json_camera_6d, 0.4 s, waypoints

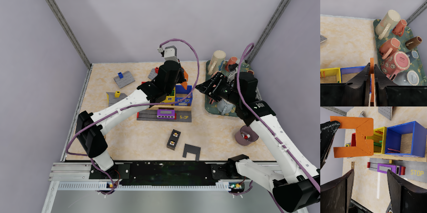R 188 -81 710, -48 -48 73, 68 32 66, 51. L 100 -168 732, 38 -67 64, 86 0 -51, 5. Camera 863, -3 -50 -87
{"right": {"position": [0.188, -0.081, 0.710], "rotation": [0.551, -0.817, -0.170, 0.682, 0.323, 0.657], "gripper": 0.051}, "left": {"position": [0.100, -0.168, 0.732], "rotation": [-0.339, -0.740, -0.581, 0.862, 0.003, -0.507], "gripper": 0.005}}

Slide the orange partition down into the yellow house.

{"right": {"position": [0.153, -0.070, 0.763], "rotation": [0.625, -0.753, -0.207, 0.712, 0.441, 0.546], "gripper": 0.052}, "left": {"position": [0.018, -0.176, 0.781], "rotation": [-0.063, -0.807, -0.587, 0.997, -0.028, -0.069], "gripper": 0.000}}
